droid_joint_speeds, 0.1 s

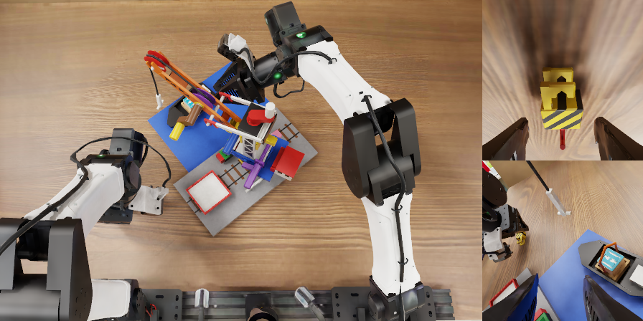R joints 21 136 112 -48 -64 -41, 419 73 146, -19 89 -42, 90 -2 -44, 36. L joints -2 90 38 -41 -25 87, 210 312 29, -2 41 -91, -100 -2 1, 50. Camera 29 21 890, 31 1 -95, -1 -100 -1

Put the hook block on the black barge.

[0.00, 0.00, 0.00, 0.00, 0.00, 0.00, 0.61, 0.00, 0.02, 0.00, 0.00, -0.01, 0.00, 0.90]
